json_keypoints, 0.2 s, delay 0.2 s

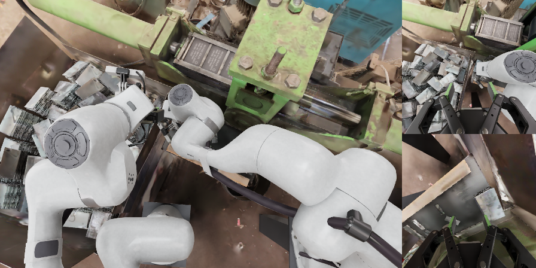R 397 229 78, 2 -4 -100, 78 63 -1, 73. L 351 355 387, 49 -2 -87, -3 -100 0, 88. Camera 135 168 996, 25 2 -97, 8 -100 0
{"right": {"points": [394.9, 233.7, 198.0, 360.8, 199.7, 78.6, 433.3, 258.4, 77.6]}, "left": {"points": [291.4, 357.0, 491.9, 349.0, 301.2, 387.6, 352.1, 408.7, 387.3]}}

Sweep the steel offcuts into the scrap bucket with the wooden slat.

{"right": {"points": [349.1, 221.4, 198.6, 305.1, 206.3, 78.5, 394.4, 234.6, 78.7]}, "left": {"points": [291.5, 356.9, 491.9, 349.0, 301.2, 387.7, 352.1, 408.7, 387.3]}}
